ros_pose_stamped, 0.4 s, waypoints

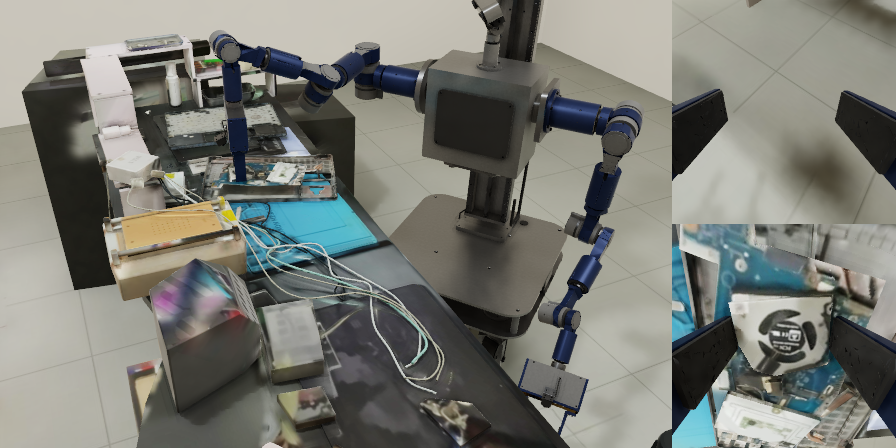R 598 -448 57, 0 0 -100, -75 -66 0, 69. L 561 387 -487, 72 1 -69, 3 -100 2, 86. Base. Head -58 29. Camera 1791 509 865, -73 -42 -54, -49 87 0
right_pose: {position: {x: 0.5975, y: -0.4482, z: 0.0574}, orientation: {x: 0.910, y: -0.414, z: 0.000, w: 0.002}}
right_gripper: {position: 0.0692}
left_pose: {position: {x: 0.5613, y: 0.3871, z: -0.4871}, orientation: {x: 0.919, y: 0.015, z: 0.393, w: 0.002}}
left_gripper: {position: 0.0860}
base: {forward: 0.0000, left: 0.0000, turn_left: 0.000}
head: {pan: -1.020, tilt: 0.498}

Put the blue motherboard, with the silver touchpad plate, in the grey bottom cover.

right_pose: {position: {x: 0.5966, y: -0.4491, z: 0.0391}, orientation: {x: 0.909, y: -0.416, z: -0.001, w: 0.003}}
right_gripper: {position: 0.0279}
left_pose: {position: {x: 0.5611, y: 0.3872, z: -0.4873}, orientation: {x: 0.920, y: 0.014, z: 0.393, w: 0.002}}
head: {pan: -1.019, tilt: 0.499}
